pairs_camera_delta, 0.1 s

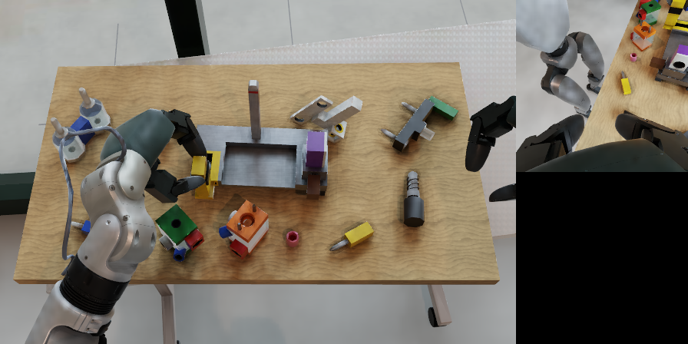R 241 7 612, -57 64 51, -35 -76 55, 32, tips -27 57 124, -25 96 121, -53 37 50. L -72 -5 712, 72 35 60, 5 -89 46, 25, tips 18 65 118, 21 98 117, 49 35 46. Camera 803, -3 -46 -89

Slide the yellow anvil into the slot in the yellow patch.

R: position x=+0 y=+0 z=+0 grip=+6 thumb thumb_x=+0 thumb_y=+0 thumb_z=+0 index index_x=+0 index_y=+0 index_z=+0 | L: position x=+1 y=-5 z=+3 rotation rx=+0.1 ry=+0.3 rz=+0.1 grip=-25 thumb thumb_x=+0 thumb_y=+0 thumb_z=+0
